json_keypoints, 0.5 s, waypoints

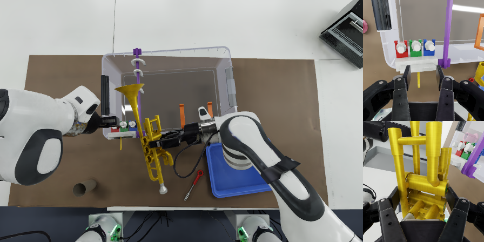R 465 93 294, -19 97 -18, 28 -12 -95, 76. L 524 251 282, 3 -17 -98, 7 -98 18, 44. Camera 460 4 891, 13 -1 -99, 1 -100 1
{"right": {"points": [487.9, -22.6, 315.4, 451.6, 99.0, 340.2, 478.9, 87.7, 248.5]}, "left": {"points": [520.2, 271.8, 400.4, 526.5, 219.7, 287.9, 521.9, 282.3, 276.7]}}

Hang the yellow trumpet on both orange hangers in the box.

{"right": {"points": [477.1, -20.9, 312.5, 446.2, 98.4, 316.5, 464.5, 91.7, 263.8]}, "left": {"points": [494.9, 245.4, 449.6, 492.1, 148.0, 364.5, 492.8, 234.6, 320.7]}}
